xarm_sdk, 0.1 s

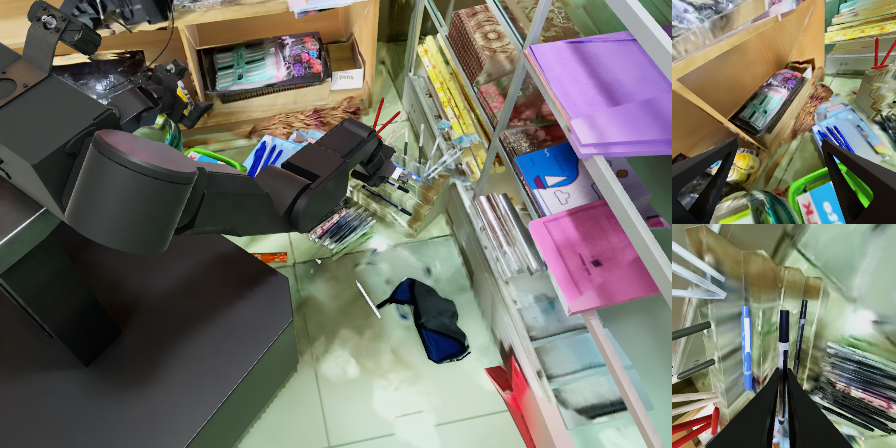R 590 -207 134, 39 -17 -90, -92 -1 -40, 9. L 435 230 291, 92 1 -39, -12 -94 -30, 99. Camera -190 -631 1181, 47 34 -81, 59 -81 0
right.set_servo_cartesian([590.2, -207.2, 133.9, -156.3, -9.2, -93.3])
right.set_gripper_position(78)
left.set_servo_cartesian([435.2, 230.5, 290.9, -142.3, -60.2, -41.4])
left.set_gripper_position(840)

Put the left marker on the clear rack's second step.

right.set_servo_cartesian([594.2, -204.8, 128.8, -156.9, -7.7, -95.7])
right.set_gripper_position(30)
